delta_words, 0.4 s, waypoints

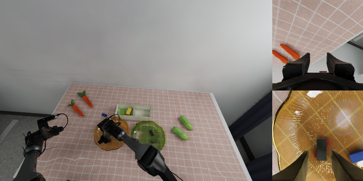R -168 859 356, -17 98 11, 67 3 74, 36. L -489 761 355, -25 82 51, -90 1 -45, 36. Camera 903, 2 73 68, 100 -3 0

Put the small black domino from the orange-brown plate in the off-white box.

R down 17 away 5 tipaway 0 close 1 L right 0 tipaway 0
